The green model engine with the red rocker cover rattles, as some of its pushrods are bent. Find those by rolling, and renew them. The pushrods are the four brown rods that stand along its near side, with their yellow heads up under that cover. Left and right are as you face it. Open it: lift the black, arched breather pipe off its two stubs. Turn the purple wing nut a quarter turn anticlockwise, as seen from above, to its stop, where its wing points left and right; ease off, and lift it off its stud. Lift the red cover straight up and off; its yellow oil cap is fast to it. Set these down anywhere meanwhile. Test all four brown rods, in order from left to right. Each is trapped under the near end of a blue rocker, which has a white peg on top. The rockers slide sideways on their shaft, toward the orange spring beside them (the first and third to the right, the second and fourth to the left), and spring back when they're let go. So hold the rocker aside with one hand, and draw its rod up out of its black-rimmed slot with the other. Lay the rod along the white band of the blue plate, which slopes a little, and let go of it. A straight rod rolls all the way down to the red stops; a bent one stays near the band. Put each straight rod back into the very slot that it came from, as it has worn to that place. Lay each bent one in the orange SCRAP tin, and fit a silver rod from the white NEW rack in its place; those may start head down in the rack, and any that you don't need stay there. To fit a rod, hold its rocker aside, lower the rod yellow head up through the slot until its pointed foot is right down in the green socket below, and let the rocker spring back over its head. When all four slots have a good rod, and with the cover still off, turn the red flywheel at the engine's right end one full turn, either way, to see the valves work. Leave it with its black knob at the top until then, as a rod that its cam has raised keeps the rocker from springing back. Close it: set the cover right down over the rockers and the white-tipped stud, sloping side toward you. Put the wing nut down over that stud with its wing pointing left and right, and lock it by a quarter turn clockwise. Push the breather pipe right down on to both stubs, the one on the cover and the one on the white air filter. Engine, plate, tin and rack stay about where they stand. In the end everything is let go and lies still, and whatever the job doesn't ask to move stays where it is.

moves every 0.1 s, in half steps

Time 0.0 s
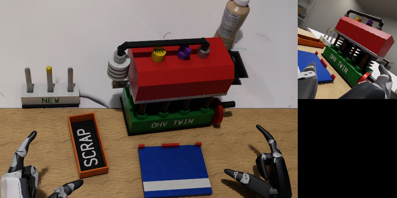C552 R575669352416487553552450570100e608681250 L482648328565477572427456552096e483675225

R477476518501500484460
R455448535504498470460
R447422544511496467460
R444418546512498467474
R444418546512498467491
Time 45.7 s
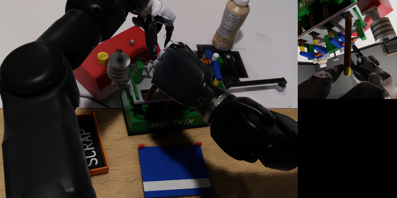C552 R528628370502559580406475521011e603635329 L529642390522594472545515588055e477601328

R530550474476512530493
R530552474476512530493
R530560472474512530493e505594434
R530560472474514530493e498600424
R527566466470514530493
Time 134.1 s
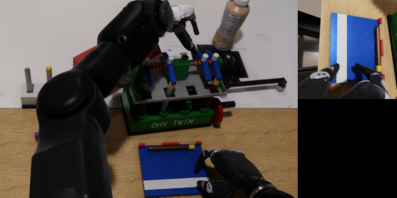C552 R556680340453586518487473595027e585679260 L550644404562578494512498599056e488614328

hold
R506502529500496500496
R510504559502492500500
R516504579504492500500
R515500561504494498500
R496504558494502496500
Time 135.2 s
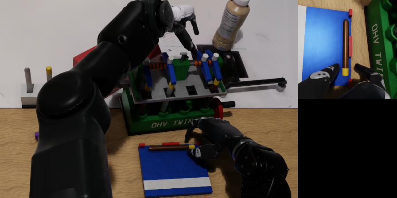C552 R553685361455588511485480597027e584675280 L550644404562578494512498599056e488614328

R500524496e493502485
R498516496
R500512498
R500512500500500500491
R500514498500500500491
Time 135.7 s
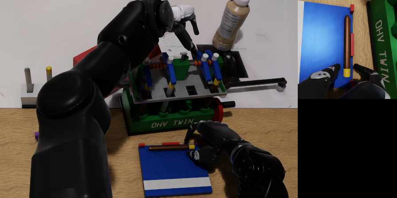C552 R553688361455588511486480597020e583675278 L550644404562578494512498599056e488614328

R500510498498500500480
R500508498498500500484
R500506498498500500492
R500506498498500500492
R500506498500500500492
R502490502
R502476502
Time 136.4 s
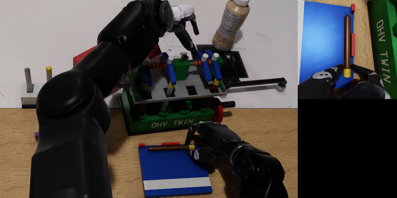C552 R553688361455589510485482597011e583675279 L550644404562578494512498599056e488614328

R500448504
R497424510
R495442512
R493468510
R498492502
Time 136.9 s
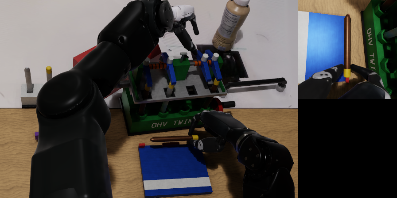C552 R552679362455589510485481597011e582673284 L550644404562578494512498599056e488614328

hold
hold
hold
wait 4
R504488500511492493493
R506476498521482484493
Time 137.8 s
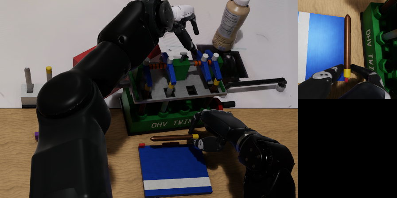C552 R552678362456589512484479597011e582673284 L550644404562578494512498599056e488614328

R506468500528478478493
R508464505528478478493
R508462507528478478493
R507460511528478478493
R505460512528478478493
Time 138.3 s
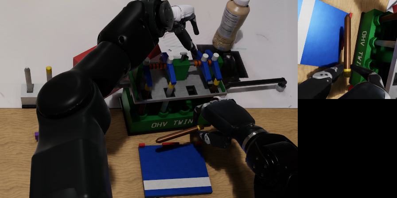C552 R553668363468592525461464585011e590674287 L550644404562578494512498599056e488614328

R503458514530478476493e555488540
R503456514530478476493e555484544
R507456517528480474493
R505454516528480476493
R499452516530478476493
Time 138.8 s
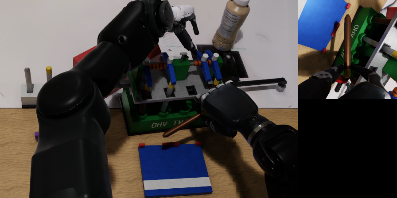C552 R553656367481588543438455564011e601670297 L550644404562578494512498599056e488614328

R501450516530478474493
R501452516528480474493e552460556
R501448518528480474493e558452560
R504448520528480474493
R503446520530480474493
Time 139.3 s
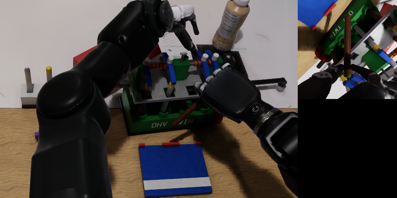C552 R551645370489580559419458542011e612661309 L550644404562578494512498599056e488614328

R499448516528482472493
R499450516528482472493e556426560
R499450518528480474493e564416561
R508450527530482472493
R506452527530484472493
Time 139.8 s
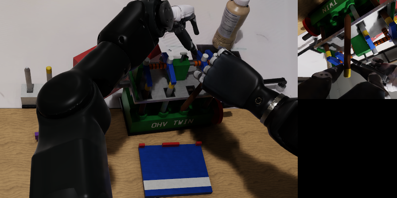C552 R549633373493566574406470518011e622646320 L550644404562578494512498599056e488614328

R500462524526484470493e539420541
R498464526526484472493e541414539
R504464532528486472493
R504470532528486472493
R500486530526484470493e529430520
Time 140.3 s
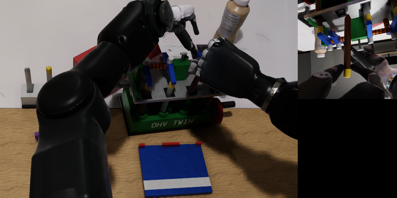C552 R546626378493550586400491498011e628632327 L550644404562578494512498599056e488614328

R500492530526484472493e529426520
R506502523517494481493
R509514513506502494493
R504528504
R502538500e510488501
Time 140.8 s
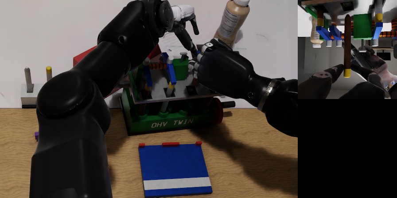C552 R545629380494542591400501493011e631626328 L550644404562578494512498599056e488614328

R502548500e510488501
R506548502500500494493
R508562503498500494493
R508576501494502494493
R510582497491502491493
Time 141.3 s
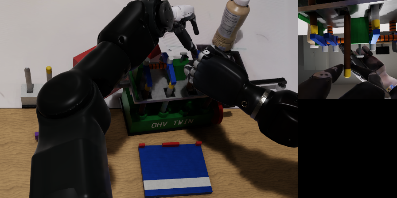C552 R545631381491534593400497492011e632626328 L550644404562578494512498599056e488614328

R509592491487500489493
R509602489483500487493
R509610487481500485493
R509610483479500482493
R509616481477500482493
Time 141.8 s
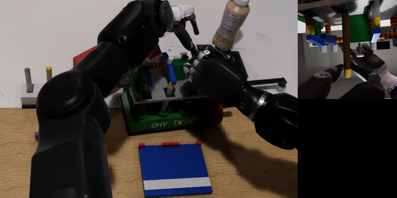C552 R544631383491530595400494492011e632629327 L550644404562578494512498599056e488614328

R509622481475500480493
R509626481473498480493
R509630481471498480493
R511636483468498478493
R511634481468498478493
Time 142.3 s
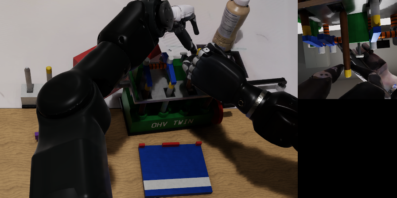C552 R544631384490530595401491492011e632630327 L550644404562578494512498599056e488614328

R514634477470500476493
R514634473470500476493
R512632471470498476493
R512632471470498476493
R512634471470498476493
R512632471470498476493
R512632471470498476493
R512632471470498476493
R512634471470498476493
R512634471470498476493
R512632471470498476493
R512632471470498476493
R512634471470498476493
R500500500500500500493
hold
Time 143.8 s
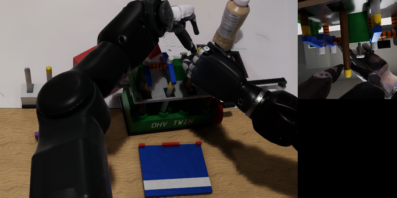C552 R544631385490530595401491493011e631630327 L550644404562578494512498599056e488614328

R501506492
R501506492
R502508496
R502508500
R502508500
R502510498
R502510498
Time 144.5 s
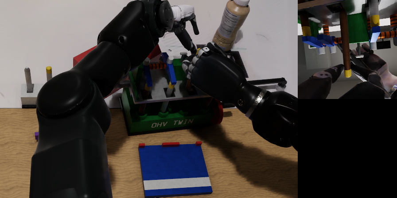C552 R544631384490531595401491493011e631629327 L550644404562578494512498599056e488614328

R502508500
R502508500
R500506498
R500496498
R502486498
R504486494508500497493
R509484493517500493493
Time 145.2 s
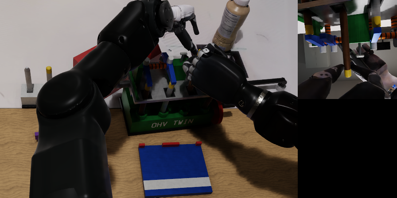C552 R544631383491530595400495492011e632628327 L550644404562578494512498599056e488614328

R507486492514500495493
R509482491518502495493
R511478489523502494493
R507484490514500497493
R504486498506500500493
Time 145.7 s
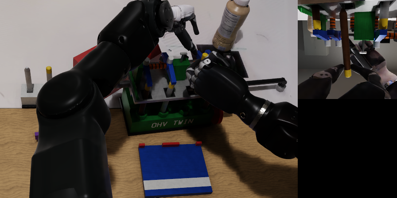C552 R546630380493519598400502492011e634628326 L550644404562578494512498599056e488614328

R502486502
R500486502
R500486504
R500486504
R500488502
R500492502
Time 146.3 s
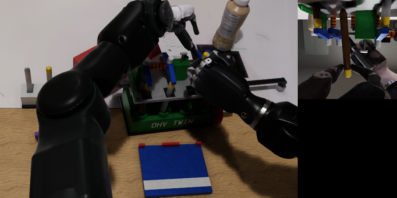C552 R546629380493519598400502493011e634628326 L550644404562578494512498599056e488614328

R498494500
R498496500
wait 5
R500494502500484500493
R500492502500466500493
R511490511502464498493
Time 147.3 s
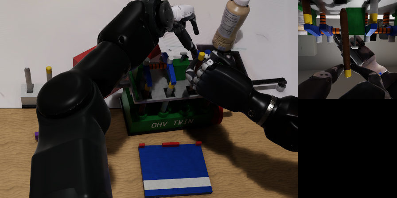C552 R543627378475518595403501475011e637625326 L550644404562578494512498599056e488614328

R519494515502466498493
R515494513502466498493
R513496513500466498493
R511498513500482498493
R509498513
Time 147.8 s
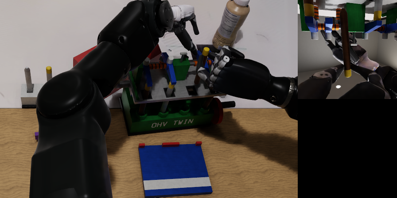C552 R545626380452517586413502451011e643620325 L550644404562578494512498599056e488614328

R504502504
R500502500
hold
R500504498500514502493
R498506496500530504493
R495510488500534506493
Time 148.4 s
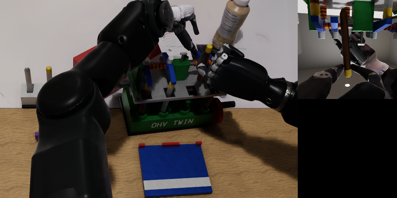C552 R547626382466515593406502466011e642622325 L550644404562578494512498599056e488614328

R491510481500530506493
R491512483500530506493
R491512487500532506493
R489514487498532506493
R485512485498530504493
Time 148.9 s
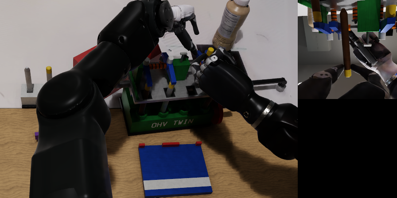C552 R548626381494513599400498494011e635629325 L550644404562578494512498599056e488614328

R485518487498516502493
R483524489
R494526496
R500526498
R500526498
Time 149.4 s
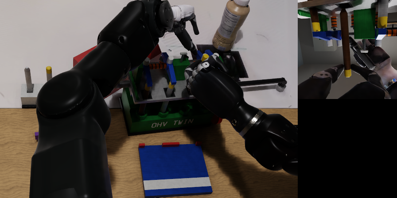C552 R546630379501513599400497501011e630634325 L550644404562578494512498599056e488614328

R500528498
R498536498
R498544498
R500558498e496540478
R500560496e496542476
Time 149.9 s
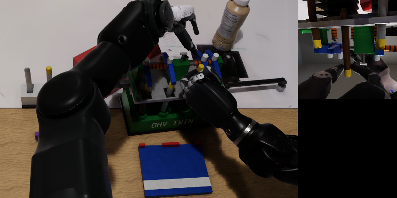C552 R546638379500512599400497501011e630639322 L550644404562578494512498599056e488614328

R500544496
R498536496
R498532498
R498534498
R500526496
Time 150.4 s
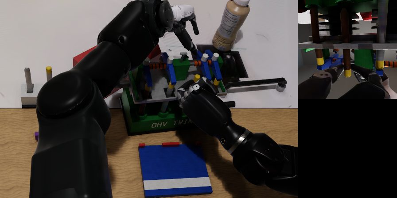C552 R546645379501513599400497501011e629644319 L550644404562578494512498599056e488614328

R498520498
R498518500
R498520500498500498493e495520486
R500520500494500498493e497520486
R500522502492500499493
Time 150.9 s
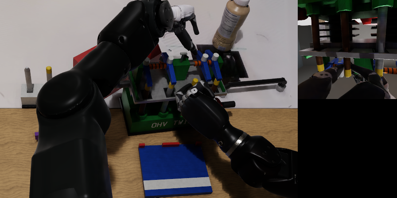C552 R546649379501514599400497501011e629647317 L550644404562578494512498599056e488614328

R500518504494500500493
R500512502
R500508500
R500510500
R500510498
R500508498
R500508498
R500508498
R500506498
R500506498
R500506498
R500506498
R500506498
R500506498
R500504498
R500504500
R500504500
R500504500
R500504500
R500504500498500500517
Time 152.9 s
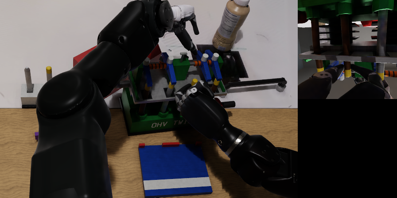C552 R546649380501516599400497501011e628648317 L550644404562578494512498599056e488614328

R500504500498500500517
R500504500500500500509
R500486504
R502486504
R502488504
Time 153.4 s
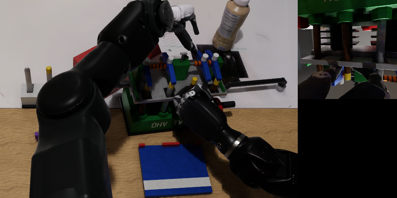C552 R546652379501518598400498501017e628648316 L550644404562578494512498599056e487614328

R502488496 L480502497
R501488486 L462502493
R500490472 L450502492
R499490462 L446504492
R508490471496484498508 L464480497
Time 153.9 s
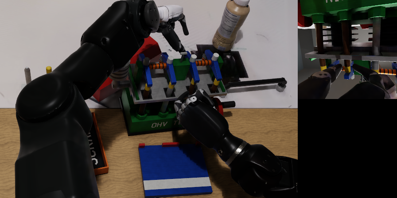C552 R545651374498518598400497499019e630648315 L543644402562578493513498599056e481614327

R517486483490468495508 L480458503
R540482501493466491505 L501452514511504509500
R549476510497468492500 L512456521521510518500
R551478512495468492500 L527468514524512524500
R551480512495468490500 L540476505522512526500
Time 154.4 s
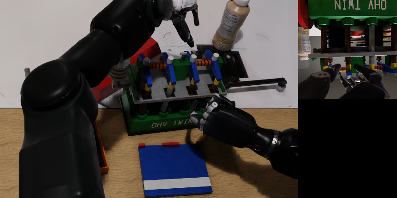C552 R550650370467530590406498466022e645635316 L548636402553585497523490597057e484609329

R553480518495470490500 L548478500522514526500
R551480522495468492500 L552476498522514526500
R544482529495472492500 L548482498518512525500
R536484533495478492500 L540486499516510521500
R524484526496482494500 L528490500513506517500
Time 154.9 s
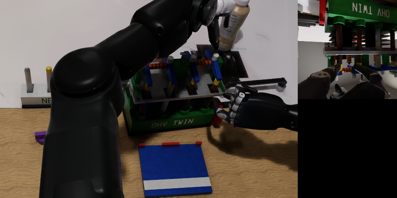C552 R559649374447539575418500443022e652623317 L562634399536593504538482591057e493603331

R515486519500488496500 L510494503507502511500
R507488517500490496500 L506496506507500511500
R503492514498488496500 L503502508507500513500e518506499
R501490516498490498500 L506504506507500511500e518510499
R497490514498490498500 L508502503504502504500
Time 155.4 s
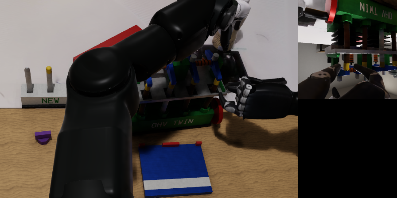C552 R562648377441543569424500435022e650619320 L567634398528596507544481588057e498603331

R495490510498490498500 L502506506504500506500
R495490512498492498500 L499504508505500508500
R495490512498490498500 L499504508505500508500
R495492508500494500500 L495500510506498506500
R496492506 L489498511504496504500
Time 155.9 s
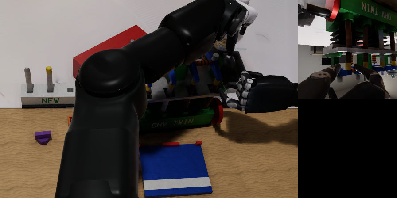C552 R561648379438545564428500431022e647618323 L569636397524597508547481586057e501603331

R496494500e498486506 L485496511
R498494500e498486506 L485496513
R498492502 L483498513
R498490504 L485498511
R498494502 L487498509
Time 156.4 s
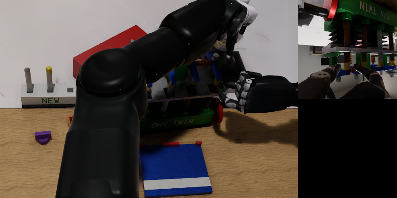C552 R561647379437545564428499430022e647617323 L569636398523597509547481586057e501603331

L492498505
L494498506
L496500504
hold
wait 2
L500514500
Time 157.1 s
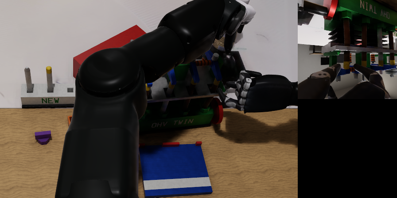C552 R560647379437545564429500430022e646616323 L568636398523597510546480587057e501603331

L500530500
L500530498
L500526496
L492514497
L482506497
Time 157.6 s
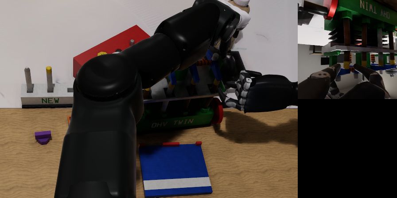C552 R560647379437545564429500430022e647616323 L567640398523597510546480587057e499606331

L474504494
L470502496e472520496
L472504498e476522496
L474506498
L474506498
